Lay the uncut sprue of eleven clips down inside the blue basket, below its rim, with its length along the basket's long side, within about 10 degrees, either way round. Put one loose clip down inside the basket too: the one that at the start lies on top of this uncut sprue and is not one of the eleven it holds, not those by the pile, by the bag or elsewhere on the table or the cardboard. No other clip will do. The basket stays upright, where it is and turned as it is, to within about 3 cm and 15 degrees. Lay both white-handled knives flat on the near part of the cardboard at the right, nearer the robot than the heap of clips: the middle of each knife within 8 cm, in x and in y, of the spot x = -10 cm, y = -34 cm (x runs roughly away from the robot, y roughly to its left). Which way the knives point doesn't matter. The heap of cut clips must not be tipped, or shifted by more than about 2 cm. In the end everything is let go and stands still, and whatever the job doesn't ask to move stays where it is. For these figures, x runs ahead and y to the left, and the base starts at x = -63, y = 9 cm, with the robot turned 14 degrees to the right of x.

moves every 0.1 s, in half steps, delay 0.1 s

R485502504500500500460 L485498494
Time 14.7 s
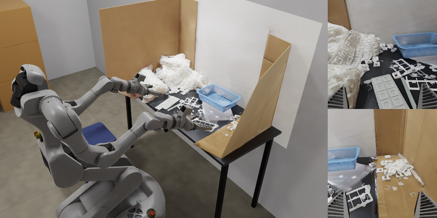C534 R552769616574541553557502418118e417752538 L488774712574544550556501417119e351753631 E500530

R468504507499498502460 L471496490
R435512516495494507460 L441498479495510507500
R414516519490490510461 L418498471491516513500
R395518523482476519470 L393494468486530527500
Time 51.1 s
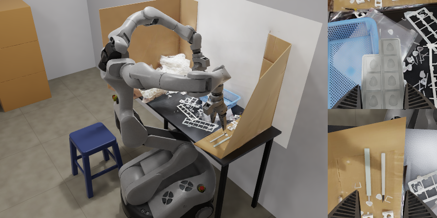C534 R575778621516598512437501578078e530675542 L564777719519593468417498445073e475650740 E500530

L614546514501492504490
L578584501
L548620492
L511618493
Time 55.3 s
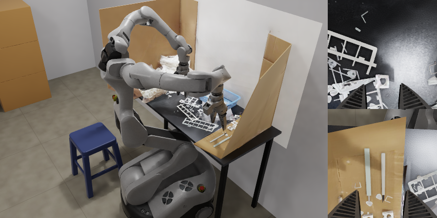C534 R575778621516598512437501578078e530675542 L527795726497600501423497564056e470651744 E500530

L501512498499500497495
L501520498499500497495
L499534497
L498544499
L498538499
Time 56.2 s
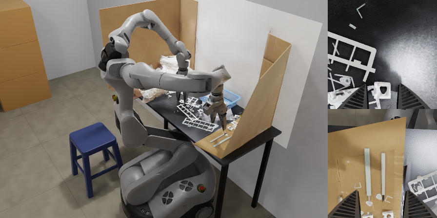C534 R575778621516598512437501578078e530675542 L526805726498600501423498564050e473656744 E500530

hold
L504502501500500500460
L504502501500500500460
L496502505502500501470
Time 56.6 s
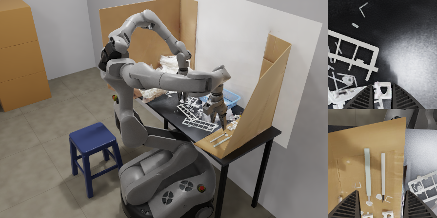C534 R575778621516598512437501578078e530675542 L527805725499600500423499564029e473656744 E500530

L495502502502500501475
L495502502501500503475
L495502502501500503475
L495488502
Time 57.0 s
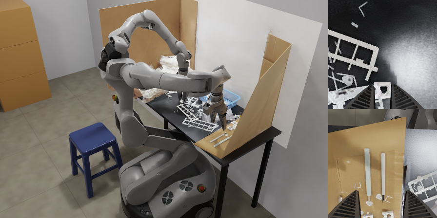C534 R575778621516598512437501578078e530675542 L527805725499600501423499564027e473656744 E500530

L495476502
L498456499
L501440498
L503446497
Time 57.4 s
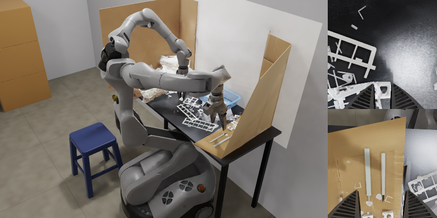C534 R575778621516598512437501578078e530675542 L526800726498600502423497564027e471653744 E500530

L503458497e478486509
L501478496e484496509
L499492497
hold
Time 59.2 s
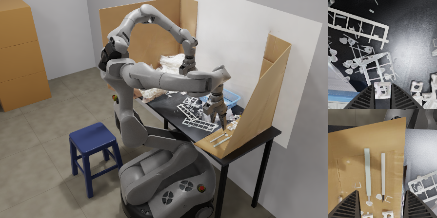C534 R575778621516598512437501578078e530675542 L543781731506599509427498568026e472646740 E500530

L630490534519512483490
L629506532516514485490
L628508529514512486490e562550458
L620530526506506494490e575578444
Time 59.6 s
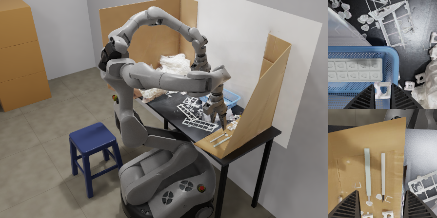C534 R575778621516598512437501578078e530675542 L567777738518596519432498573026e481648732 E500530

L599552525
L562548512
L530578498
L518610496
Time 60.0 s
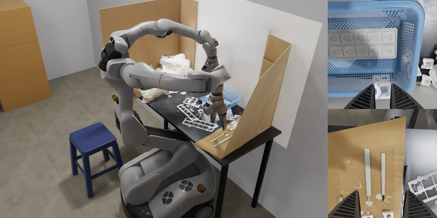C534 R575778621516598512437501578078e530675542 L589783744522595522434498575026e496665719 E500530

L504608495e521580471
L495590492e511562481
L491562495
L496536492
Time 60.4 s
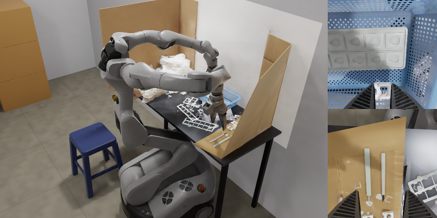C534 R575778621516598512437501578078e530675542 L590800744521595522434497575026e500679713 E500530

L500516494498500499517e501504496
L499508496498500499517e499496502
L501504496499500497516
L505500498
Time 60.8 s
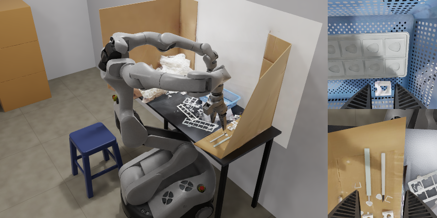C534 R575778621516598512437501578078e530675542 L589803744521595522434497575040e501682712 E500530

L504498499e502500494
L504500499e504504489
L509494493
hold
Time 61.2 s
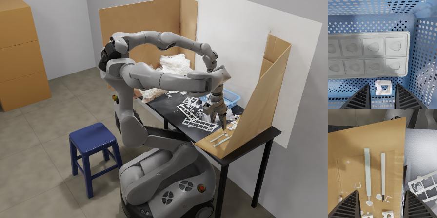C534 R575778621516598512437501578078e530675542 L590803743522595521434498575042e501681712 E500530

L496504505
L498502506
hold
hold
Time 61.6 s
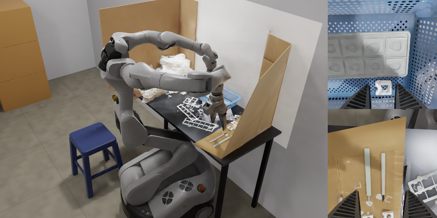C534 R575778621516598512437501578078e530675542 L590803744522595522434498575042e500680713 E500530

hold
hold
L501488498
L500474500
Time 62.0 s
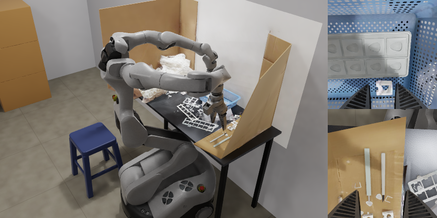C534 R575778621516598512437501578078e530675542 L590803743522595521434498575042e500680713 E500530

L499448504
L498430506
L497406503
L492392499
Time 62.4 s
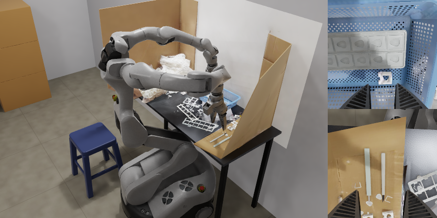C534 R575778621516598512437501578078e530675542 L590795743522595521434498575042e499673715 E500530

L484400492
L475418487
L476444489
L481462495
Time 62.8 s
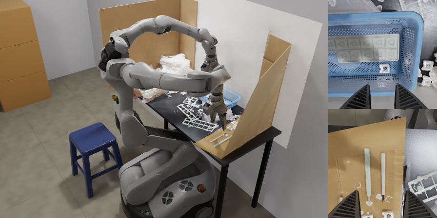C534 R575778621516598512437501578078e530675542 L586775740522595521434499576042e492657723 E500530

L487484500e488492517
L495494502e494504511
L495504507
L495506507
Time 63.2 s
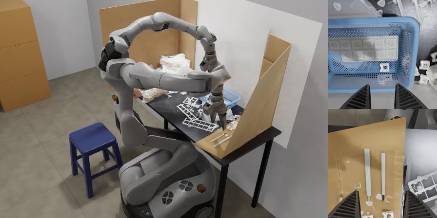C534 R575778621516598512437501578078e530675542 L584772738523595521434499575042e489654725 E500530

L496504505
L498502506
L499502504
hold
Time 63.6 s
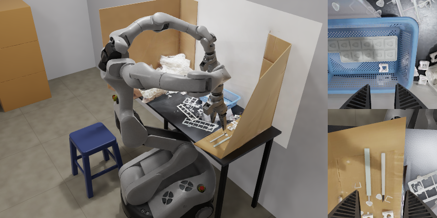C534 R575778621516598512437501578078e530675542 L584772739522595521434499575042e489654725 E500530

hold
hold
hold
hold
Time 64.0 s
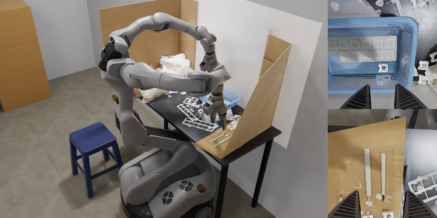C534 R575778621516598512437501578078e530675542 L584772739522595521434498575042e490654725 E500530

hold
hold
hold
hold
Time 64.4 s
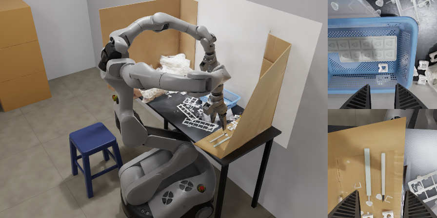C534 R575778621516598512437501578078e530675542 L584772739522595521434498575042e490654725 E500530

hold
hold
hold
hold
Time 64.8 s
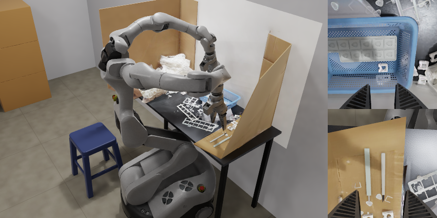C534 R575778621516598512437501578078e530675542 L584772739522595521434498575042e490654725 E500530

done
